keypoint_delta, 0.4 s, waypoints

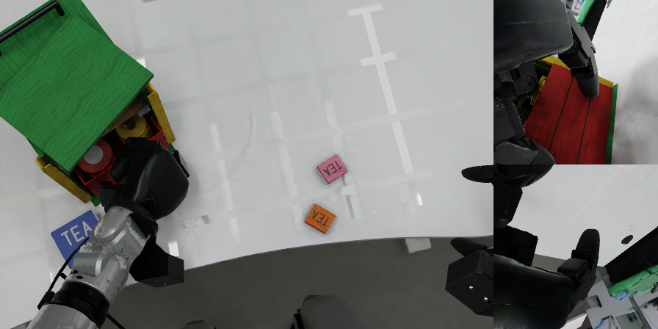R 257 770 134, -58 74 35, 13 -34 93, 69, tips -12 46 131, -11 126 129, -47 46 60. L -159 902 206, -56 69 45, -78 -27 -56, 69, tips -3 -43 129, -4 -123 137, -43 -44 60. Camera 951, 0 97 24, 100 0 0

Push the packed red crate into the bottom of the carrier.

R500500500499502494501498506t500500500i500500500m500500500 L488497515496499494502500503t500500500i500500500
